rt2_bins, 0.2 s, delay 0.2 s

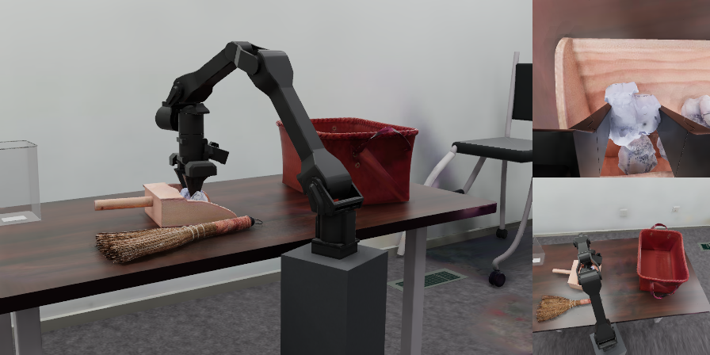R 422 -50 36, 0 1 -100, -88 47 0, 34. Camera -568 901 338, 62 -76 -19, -78 -63 0

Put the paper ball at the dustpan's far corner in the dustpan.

0 132 136 130 128 128 128 255
